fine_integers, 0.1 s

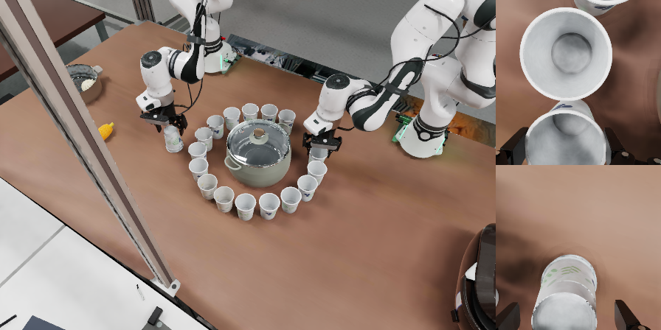R 520 -346 82, 0 -1 -100, 35 -94 1, 89. L 299 208 75, 0 -1 -100, 38 -92 1, 72. Camera 1142 422 1090, -51 -33 -80, -53 85 -1
51958,-34646,8191,30847,5617,-40,8934,29873,20797,7522,30744,6070,-73,7183

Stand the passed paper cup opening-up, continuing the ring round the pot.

51952,-34559,8248,30863,5631,-30,8953,29870,20799,7480,30741,6073,-82,3187
